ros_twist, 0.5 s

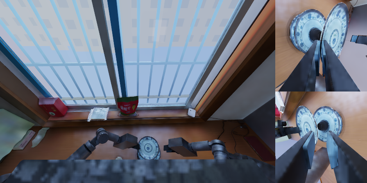R 266 -193 195, 16 64 -75, -16 -73 -66, 20. L 291 -3 156, -6 -76 -65, -3 -65 76, 3. Base. Camera 71 2 880, 74 -1 -68, 0 -100 1

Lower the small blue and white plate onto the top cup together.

right_twist: {linear: {x: 0.000, y: 0.000, z: 0.000}, angular: {x: 0.00, y: 0.00, z: 0.00}}
right_gripper: {position: 0.018}
left_twist: {linear: {x: 0.000, y: -0.023, z: -0.005}, angular: {x: 0.01, y: -0.02, z: -0.05}}
left_gripper: {position: 0.000}
cmd_vel: {linear: {x: 0.000, y: 0.000}, angular: {z: 0.000}}
